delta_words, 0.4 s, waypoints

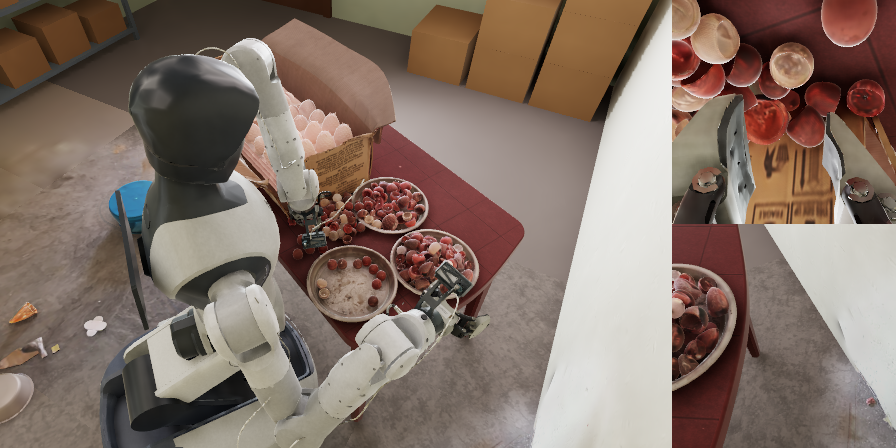R 279 836 518, 76 27 59, 60 3 -80, 126. L -82 1036 919, 7 95 31, -99 11 -12, 34. Camera 1123, 0 75 66, 100 0 0

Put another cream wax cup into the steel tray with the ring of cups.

L down 64 away 39 tipaway 0 close 1
